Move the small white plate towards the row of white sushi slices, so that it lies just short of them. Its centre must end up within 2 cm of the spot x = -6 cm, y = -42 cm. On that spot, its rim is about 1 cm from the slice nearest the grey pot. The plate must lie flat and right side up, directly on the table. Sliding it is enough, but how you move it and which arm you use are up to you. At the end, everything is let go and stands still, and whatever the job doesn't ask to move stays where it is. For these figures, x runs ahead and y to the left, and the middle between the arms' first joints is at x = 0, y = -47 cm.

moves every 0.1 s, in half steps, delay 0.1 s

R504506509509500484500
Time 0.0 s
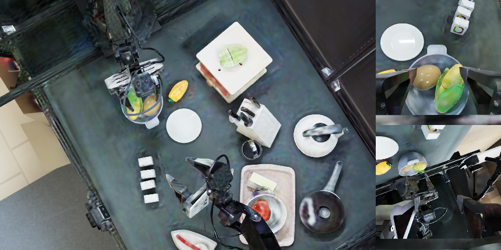C581 R498775266428536559431461439061 L474802310519576438590512543061

R506512519519500470500
R509518535529498448500
R508518545536496432500
R510522551532492423500
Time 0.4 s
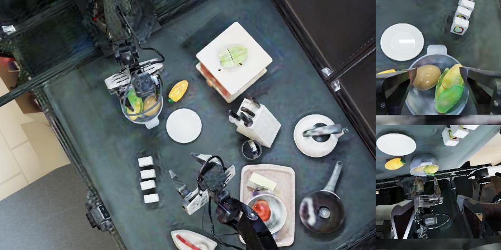C581 R501780270437545564425487435061 L474802310519576438590512543061

R508524551526490422500
R513524557521486419500
R513524557517480415500
R510528555503478420500
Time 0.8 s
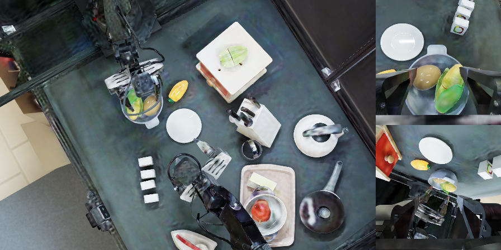C581 R504786279460561569438537431061 L474802310519576438590512543061

R510530553496478423500
R510530551491474428500
R510530551485470430500
R508532551478466435500
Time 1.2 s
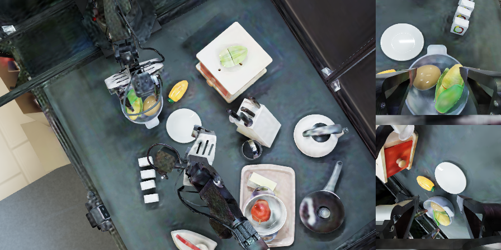C581 R506795288485577562477558422061 L474802310519576438590512543061

R510532553472464438500
R514534554468460447500
R521532557464458452500
R523534559460456463500
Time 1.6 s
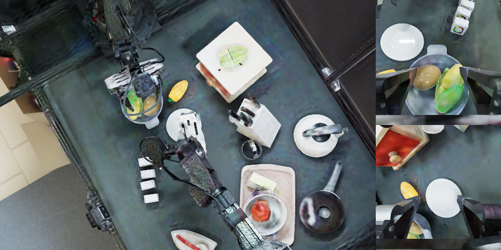C581 R507805295504589544523542412061 L474802310519576438590512543061

R521534557458454469500
R518528554461454479500
R517526548465458486500
R512514541475466495500
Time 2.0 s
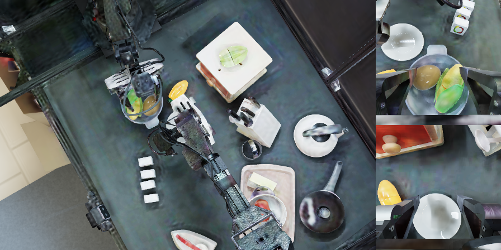C581 R510815304513597522556511418061 L474802310519576438590512543061

R510504533482472499500
R504490522492486501500
R503482514
R500476510
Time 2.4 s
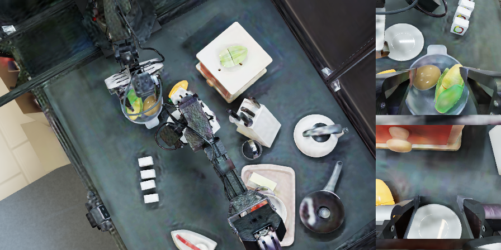C581 R512820307514598512568500427061 L474802310519576438590512543061

R500474510
R502474510
R501478508
R501480506
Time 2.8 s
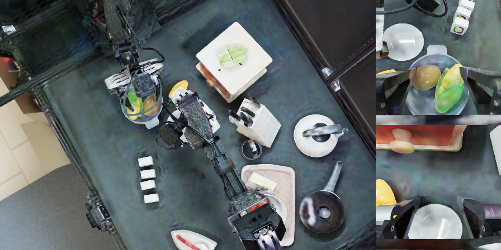C581 R512819308513598512569500427061 L474802310519576438590512543061

R501482506
R501486504
R499486504
R498488500
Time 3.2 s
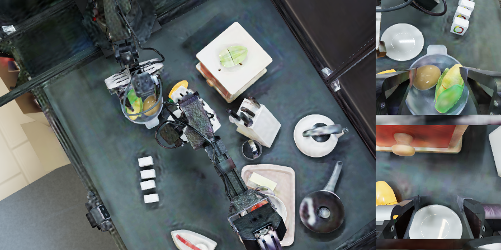C581 R512818308513598513568501427061 L474802310519576438590512543061

R498492500
hold
hold
hold
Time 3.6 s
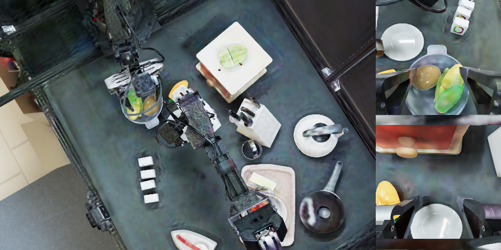C581 R512816309512598514568502427061 L474802310519576438590512543061

hold
R500506500
R500514498
R500518498
R501524496498498498500
R501526496
R501530494
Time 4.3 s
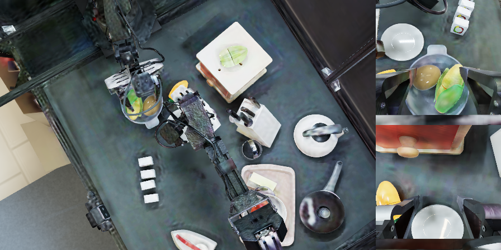C581 R512817309512598515569503427061 L474802310519576438590512543061

R503534493
R505536493
R502536491
R502536491493500497500
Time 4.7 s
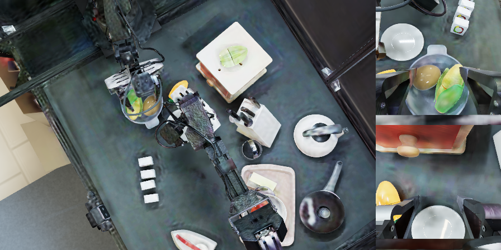C581 R511818309511598516569504428061 L474802310519576438590512543061

R504538491493500497500
R505542493495502497500
R503542493
R504544491493500497500
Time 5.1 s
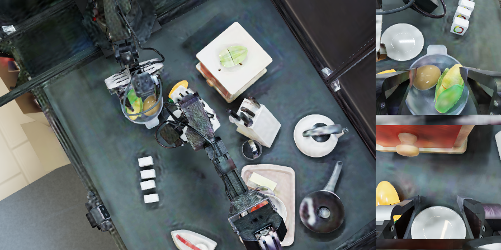C581 R511819310511598516569504428061 L474802310519576438590512543061

R504546489493500497500
R504544489493500497500
R506548489493502497500
R504544491493502497500
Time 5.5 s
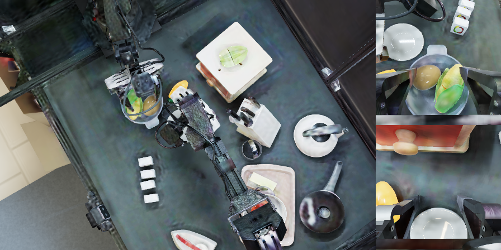C581 R511821310511598516569504428061 L474802310519576438590512543061

R504544491493502497500
R506546491493502497500
R504544491493502497500
R504544491495502497500
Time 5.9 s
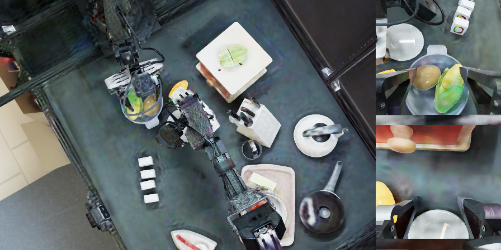C581 R511823310511598516569504428061 L474802310519576438590512543061

R500500500500500500500
hold
hold
hold
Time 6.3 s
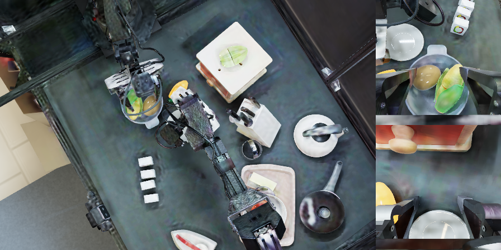C581 R511823310511598516569504428061 L474802310519576438590512543061

R492502491
R485500485496500499500
R476500470496496499500
R466500460496494501500
R461500452496488503500
R462502448494486503500
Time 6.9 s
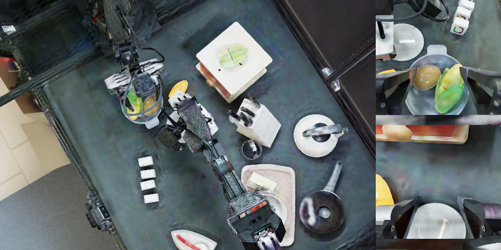C581 R509823306511598514570502429061 L474802310519576438590512543061

R466504449495486505500
R468504447495484505500
R469504453494484503500
R471504457496486503500
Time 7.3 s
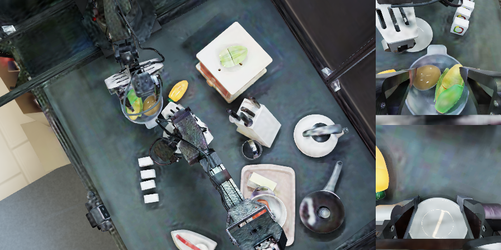C581 R504822299507599513576503435061 L474802310519576438590512543061

R474506460496488501500
R483506473496492501500
R483506477496494501500
R485508476496494501500
